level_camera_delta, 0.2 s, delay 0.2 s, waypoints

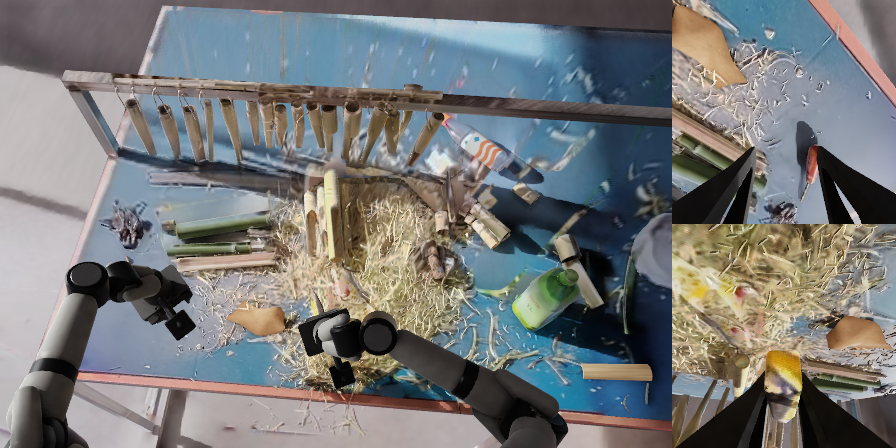R -27 1098 379, -12 87 49, -94 6 -34, 22. L -330 1062 403, 11 99 3, -77 10 -62, 49. Camera 1220, 0 87 49, 100 0 0

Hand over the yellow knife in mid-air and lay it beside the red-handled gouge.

R450480470512474500479 L550470480486496480501
